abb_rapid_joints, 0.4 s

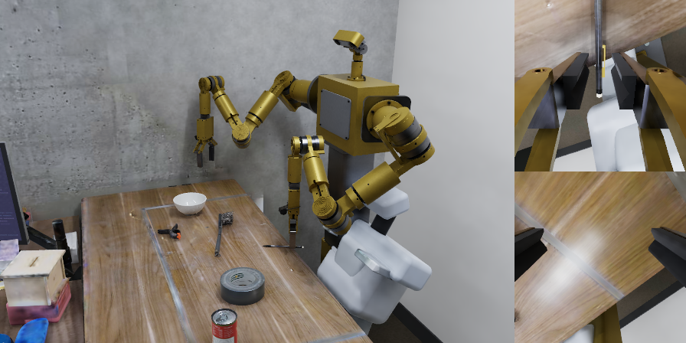R joints -44 90 137 -115 -51 135 -18, 432 -469 137, 2 0 -100, -71 -70 -1, 91. L joints 38 90 -25 -104 -54 119 -78, 270 163 22, 0 0 -100, -40 -92 0, 22. Camera 939 1615 883, -32 -88 -34, -94 34 0
T_ROB_R: MoveAbsJ [-43.9,90.2,137.3,-115.0,-50.9,135.1,-18.5], vmax, fine, tool0;
T_ROB_R: g_MoveTo 91.0;
T_ROB_L: MoveAbsJ [38.0,89.9,-25.2,-104.2,-54.1,119.4,-77.7], vmax, fine, tool0;
T_ROB_L: g_MoveTo 22.4;

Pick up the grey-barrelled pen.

T_ROB_R: MoveAbsJ [-43.7,90.4,137.1,-114.9,-50.9,135.1,-18.3], vmax, fine, tool0;
T_ROB_L: MoveAbsJ [39.3,90.4,-25.8,-103.7,-52.3,120.0,-76.4], vmax, fine, tool0;
T_ROB_L: g_MoveTo 22.5;
